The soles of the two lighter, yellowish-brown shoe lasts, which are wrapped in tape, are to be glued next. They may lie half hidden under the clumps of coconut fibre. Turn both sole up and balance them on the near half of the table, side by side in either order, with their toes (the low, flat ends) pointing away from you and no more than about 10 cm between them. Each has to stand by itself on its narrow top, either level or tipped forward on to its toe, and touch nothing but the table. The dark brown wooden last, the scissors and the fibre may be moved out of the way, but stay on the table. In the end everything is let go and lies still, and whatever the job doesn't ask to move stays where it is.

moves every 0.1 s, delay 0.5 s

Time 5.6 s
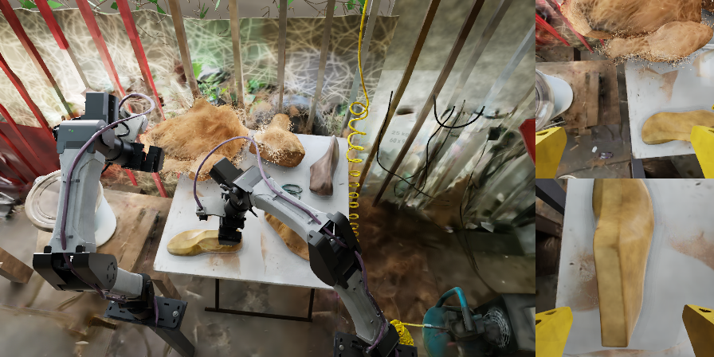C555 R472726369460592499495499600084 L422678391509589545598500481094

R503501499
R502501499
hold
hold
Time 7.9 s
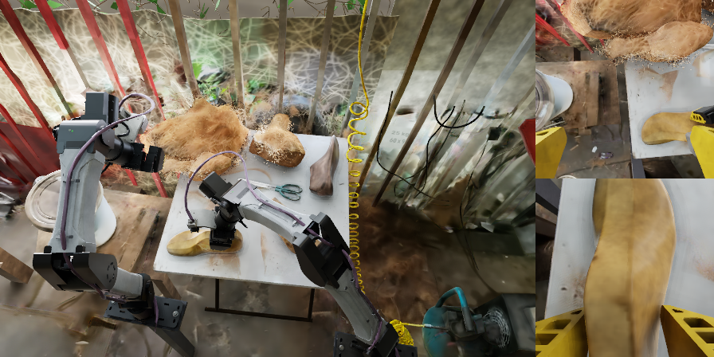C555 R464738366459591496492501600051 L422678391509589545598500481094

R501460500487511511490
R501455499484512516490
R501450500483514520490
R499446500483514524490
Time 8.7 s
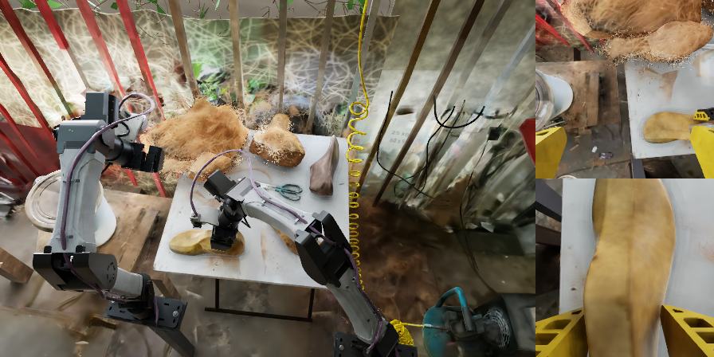C555 R467738366457589490505513599051 L422678391509589545598500481094

R488425504489513533490
R484427505495508530490
R482430505500503526490
R482428506499503528490
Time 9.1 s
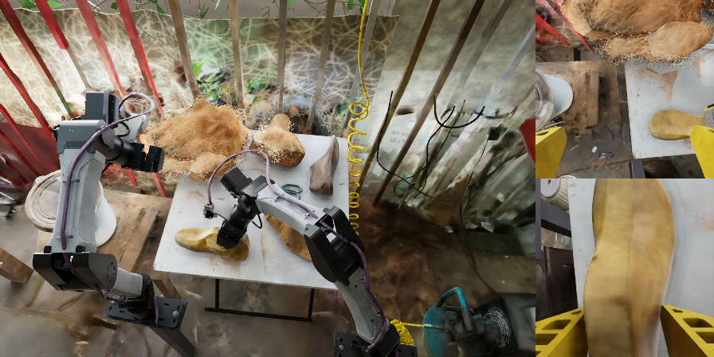C555 R471737365446583483521533592051 L422678391509589545598500481094

R487427505496506530490
R491424504493509532490 L505500495500499496500
R490425506497506529490 L505500495500499496500
R485426508503502527490 L505500495500499496500
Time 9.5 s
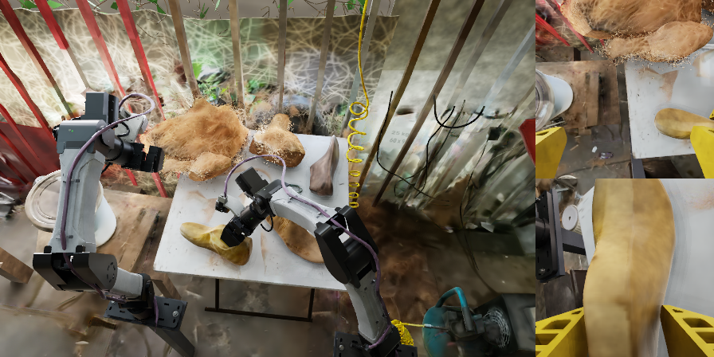C555 R474735365435574482533549581051 L422678391509589545598500481094

R482428507508497524490 L504498496
R487428505504500526490 L508498491501499494500
R492426503500504529490 L516498482501497488500
R492427502501503528490 L515498483501497488500
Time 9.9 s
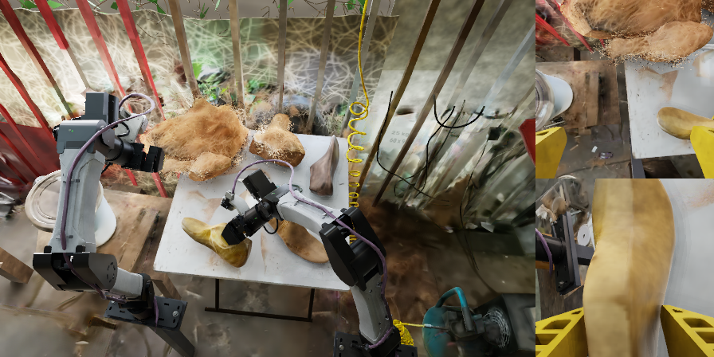C555 R475733364427566482538561569051 L422678391509589545598499481094

R489427506506500525490 L512496488501498491500
R485427509511496523490 L508497495501499494500
R486429507513494522490 L506500498500500496500
R490426505508498525490 L513500490500498491500
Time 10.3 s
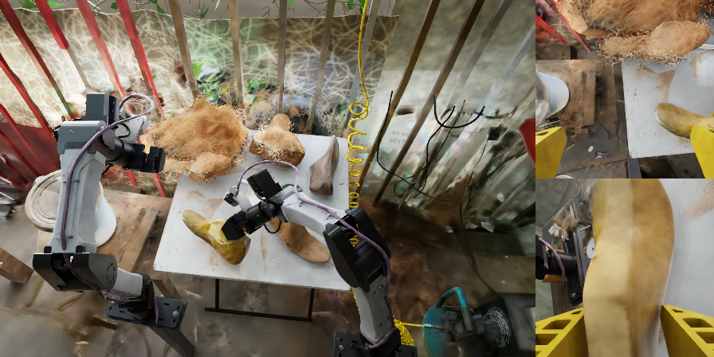C555 R474730365421560485539567563051 L423679390512589545598496482094

R491428505508498524490 L512499490500498491500
R495428504504502526490 L519498482500497486500
R497433503500505527490 L524497478501496482500
R500437502496508528490 L529499472500495478500
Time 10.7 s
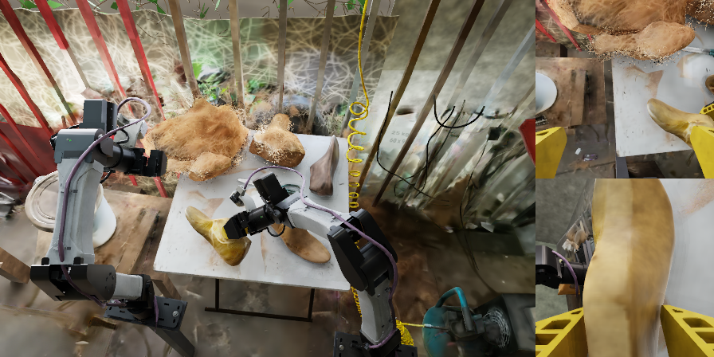C555 R475729365417555488540573555051 L425678387517587546598490484094

R500436504494510528490 L531497471500494476500
R499430507496511530490 L531495473500494475500
R499424508498511531490 L531496474500493474500
R497426508505507527490 L523496484500495481500
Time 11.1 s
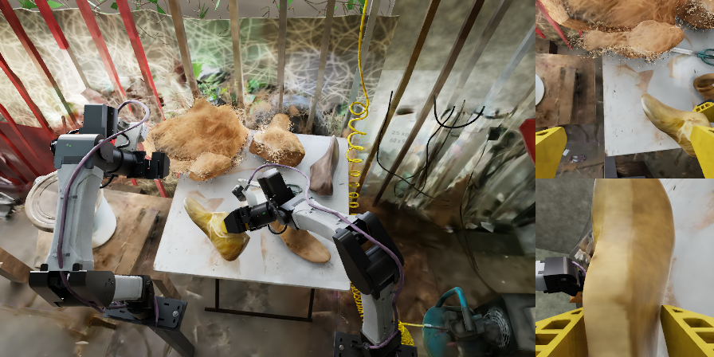C555 R474722366411545492536579550051 L429679384523586546597481487094

R499425509506508526490 L523496484500495481500
R501426510505511526490 L524495484500494479500
R505427509502514526490 L528497479499494477500
R505429509502515526490 L527495477500493476500
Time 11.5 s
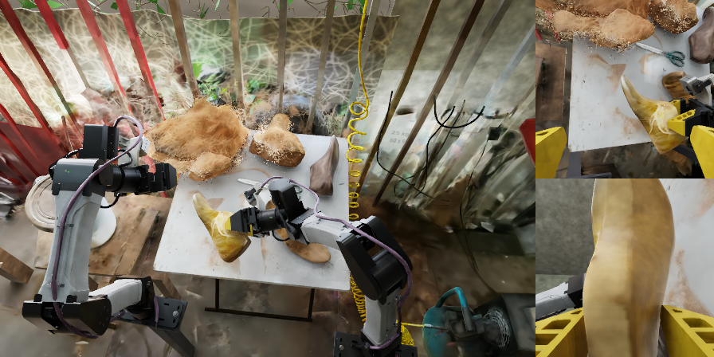C555 R477721365406533499532591527051 L437679374538579548592461492094

R504431510506513523490 L520492485501494481500
R504430510508512523490 L516492491500493483500
R503431509510511522490 L514493495499494485500
R503432507511510521490 L513496495500494487500
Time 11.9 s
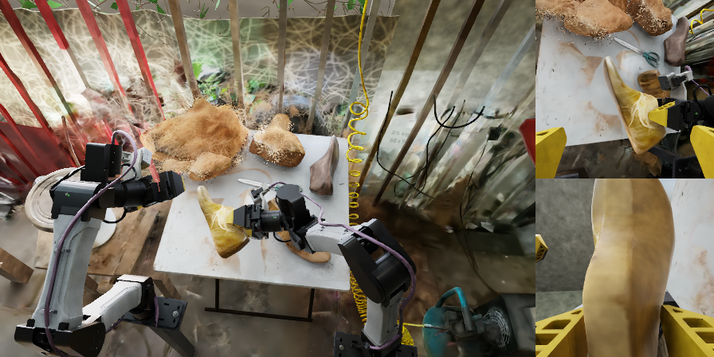C555 R477716365402521506522597511051 L444680367549571550583445497094

R503434505512509520490 L509495495501493489500
R502436504514508518490 L505494499502493492500
R502436504515507517490 L503494502502493493500
R503437504515507517490 L503495502502493494500
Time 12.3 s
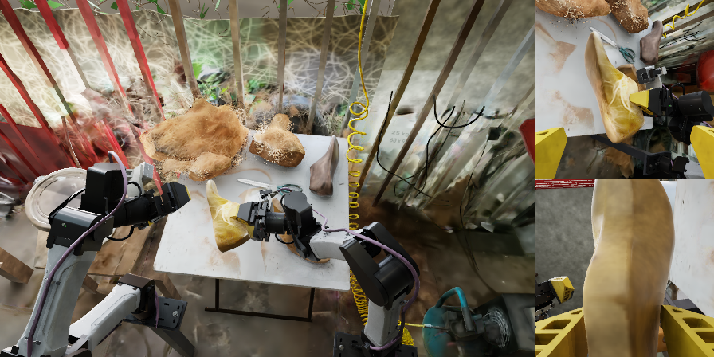C555 R479713367403514518513599495051 L451679360560561552572430499094

R503437503515507517490 L504496500502494493500
R504437503515507517490 L504495499502495493500
R503437502516507517490 L501495502502494494500
R503437502517505516490 L500494504502494496500
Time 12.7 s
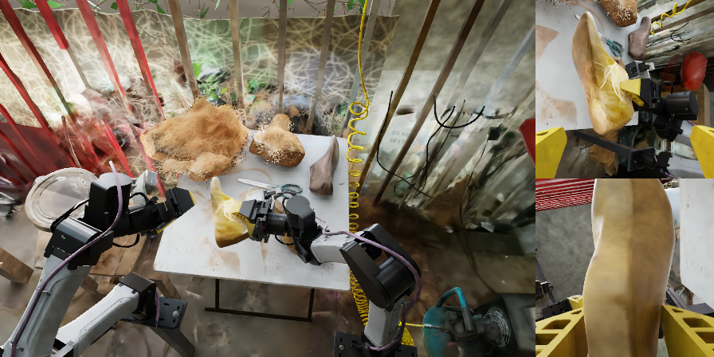C555 R480711368404510524507599487051 L455680356565556552564423502094

R502438502519504515490 L499495505502495497500
R502438502520503515490 L498495505503496498500
R502439502520503514490 L498496505503497498500
R502439502520503514490 L498496504503498499500
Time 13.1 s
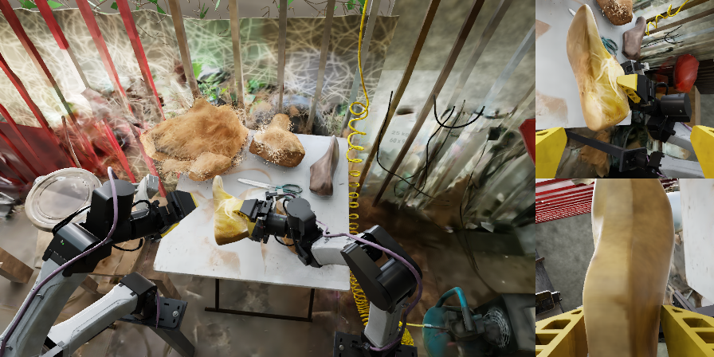C555 R480710368405509528504598483051 L457680354567552552560420503094

R502443501519503513490 L498497503502498499500
R501452501517502512490 L499497502
R500466501513501509490 L499498501
R499478502510500506490
